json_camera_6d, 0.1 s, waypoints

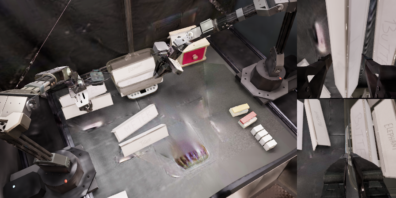R 31 -98 1051, -64 65 41, -42 -74 52, 3. L -253 20 1026, 17 51 84, -38 -76 53, 55. Camera 928, 0 -57 -82
{"right": {"position": [0.031, -0.098, 1.051], "rotation": [-0.644, -0.158, -0.748, -0.420, -0.744, 0.519], "gripper": 0.003}, "left": {"position": [-0.253, 0.020, 1.026], "rotation": [-0.909, 0.412, -0.067, -0.382, -0.756, 0.531], "gripper": 0.055}}

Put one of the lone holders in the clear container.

{"right": {"position": [0.032, -0.098, 1.051], "rotation": [-0.645, -0.159, -0.747, -0.419, -0.744, 0.521], "gripper": 0.000}, "left": {"position": [-0.252, 0.012, 1.021], "rotation": [-0.910, 0.411, -0.062, -0.379, -0.760, 0.528], "gripper": 0.014}}
